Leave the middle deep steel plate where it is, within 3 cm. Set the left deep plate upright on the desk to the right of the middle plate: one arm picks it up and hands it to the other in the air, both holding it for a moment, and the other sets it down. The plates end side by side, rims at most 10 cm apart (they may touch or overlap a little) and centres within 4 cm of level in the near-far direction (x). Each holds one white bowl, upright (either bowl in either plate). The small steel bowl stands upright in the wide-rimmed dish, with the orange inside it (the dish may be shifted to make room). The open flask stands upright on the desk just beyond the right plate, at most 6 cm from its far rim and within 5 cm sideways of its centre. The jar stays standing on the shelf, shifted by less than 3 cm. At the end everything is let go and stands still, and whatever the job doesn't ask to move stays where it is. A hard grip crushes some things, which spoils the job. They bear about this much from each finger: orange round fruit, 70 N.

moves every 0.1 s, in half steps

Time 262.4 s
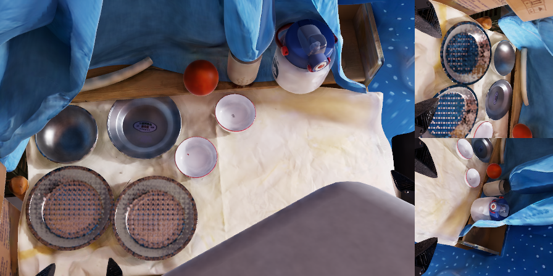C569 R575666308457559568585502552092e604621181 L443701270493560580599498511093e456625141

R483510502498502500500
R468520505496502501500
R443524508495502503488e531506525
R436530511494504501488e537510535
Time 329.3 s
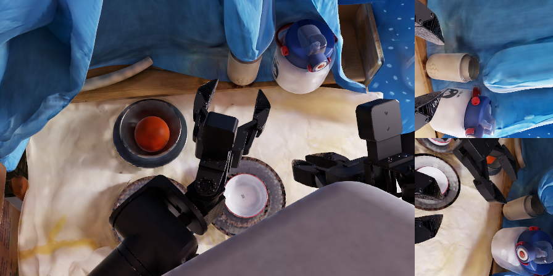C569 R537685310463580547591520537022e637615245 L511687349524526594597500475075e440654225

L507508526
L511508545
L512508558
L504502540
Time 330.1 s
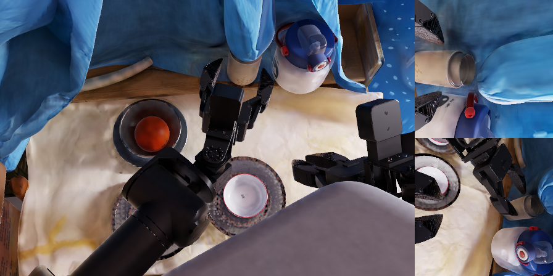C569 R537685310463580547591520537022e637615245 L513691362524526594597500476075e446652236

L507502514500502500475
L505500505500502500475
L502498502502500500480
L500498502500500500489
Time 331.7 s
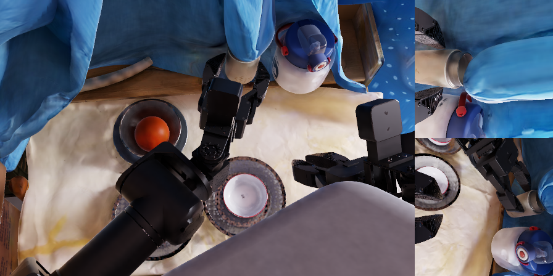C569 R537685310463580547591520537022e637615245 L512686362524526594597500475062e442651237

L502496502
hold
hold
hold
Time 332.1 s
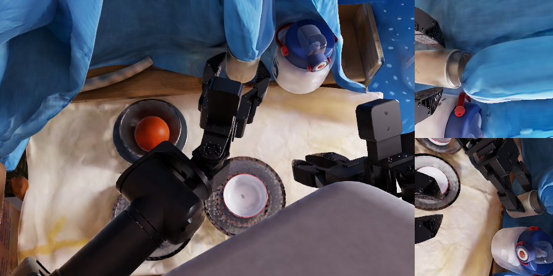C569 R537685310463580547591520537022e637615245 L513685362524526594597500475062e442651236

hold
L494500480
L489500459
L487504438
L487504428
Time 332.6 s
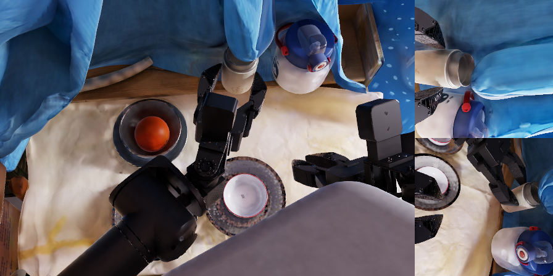C569 R537685310463580547591520537022e637615245 L510685354524525594597500475062e437651231

L487502428
L487506428498500500490
L488506426
L488506424496502499490
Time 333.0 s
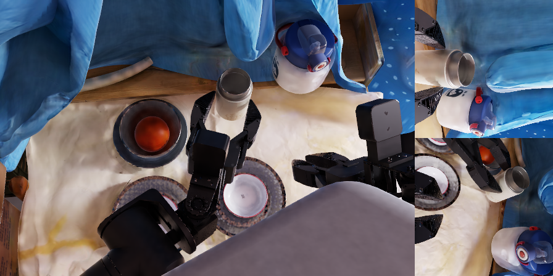C569 R537685310463580547591520537022e637615245 L507685340524526594597499475062e430652222

L489530436
L490552451
L496554464
L496550481
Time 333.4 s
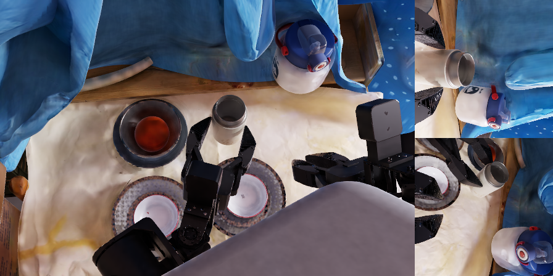C569 R537685310463580547591520537022e637615245 L506693332525527593597499475062e428653215

L499542496e521512486
L501544496e523512487
L498534498
L496524501
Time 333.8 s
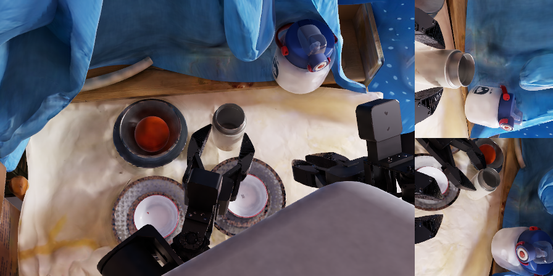C569 R537685310463580547591520537022e637615245 L506700331525527593597499475062e432654214

L496518501
L498518500
L498518498
L500516498
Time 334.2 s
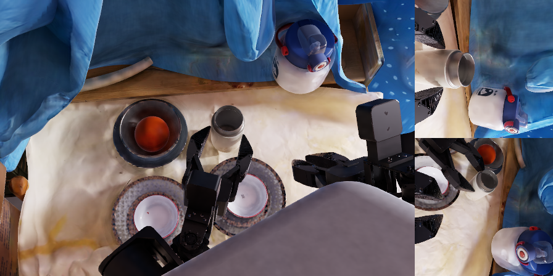C569 R537685310463580547591520537022e637615245 L506703331525527593597499475062e433655214

L500516498
L500514498
L501510496500500502515
L503504497500500502515
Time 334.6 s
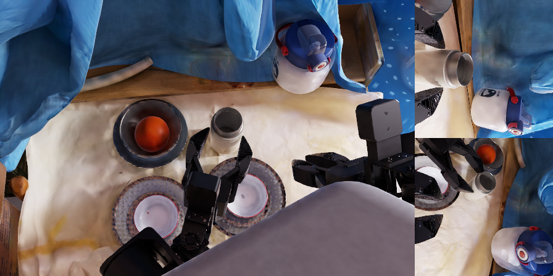C569 R537685310463580547591520537022e637615245 L506705331524527593597499475067e434655214

L503504497500500500513
L501504496500500500506
L501506496
L501506496
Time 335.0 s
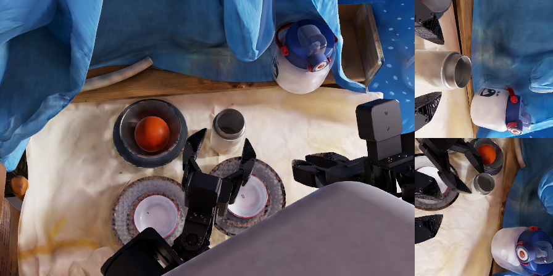C569 R537685310463580547591520537022e637615245 L506705331524527593597499475076e434655214

L501504496
L500504498
hold
hold
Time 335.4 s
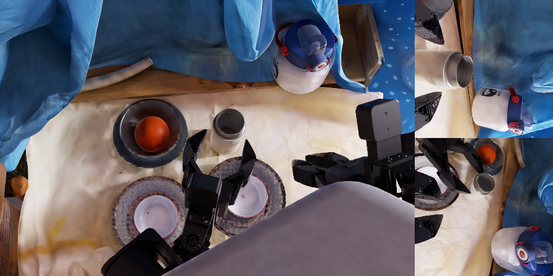C569 R537685310463580547591520537022e637615245 L506705331524527593597499475076e434655214

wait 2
L495486485
L492474470
L489448455500500500505
L487426446498502500505
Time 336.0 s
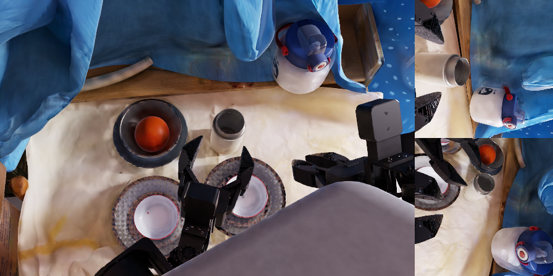C569 R537685310463580547591520537022e637615245 L504700326523527593597500476077e429654210

L490408451500502498512
L491402459502500498510
L494422470500500498511
L494440480500500498507e482490478
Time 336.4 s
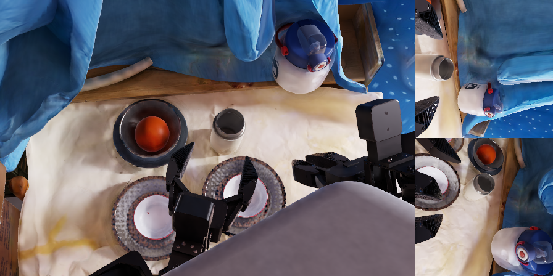C569 R537685310463580547591520537022e637615245 L503682317524528593597499475090e420649205

L494470490e494496482
L497488497
hold
hold
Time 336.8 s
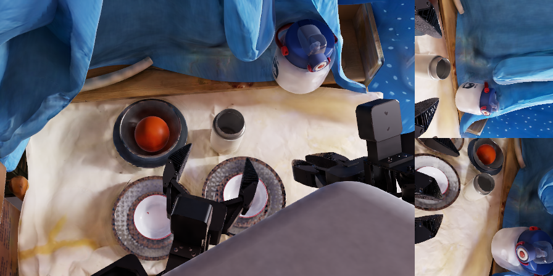C569 R537685310463580547591520537022e637615245 L502680316524527593597499475092e419649203

L498498502
hold
hold
hold
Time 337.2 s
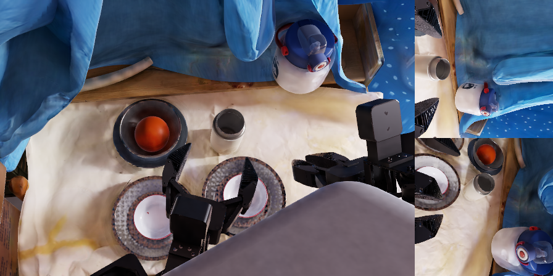C569 R537685310463580547591520537022e637615245 L502680316524527593597499475092e419648203

hold
hold
hold
hold
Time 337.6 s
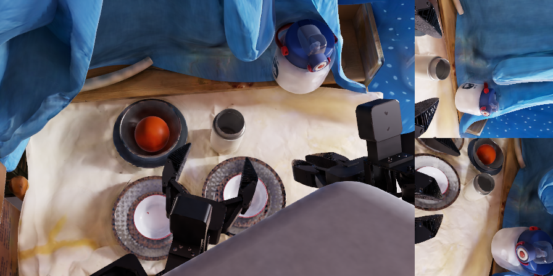C569 R537685310463580547591520537022e637615245 L502680316524527593597499475092e419648203

hold
hold
hold
hold
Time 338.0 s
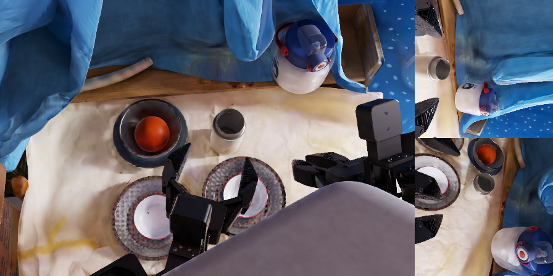C569 R537685310463580547591520537022e637615245 L502680316524527593597499475092e419648203

done
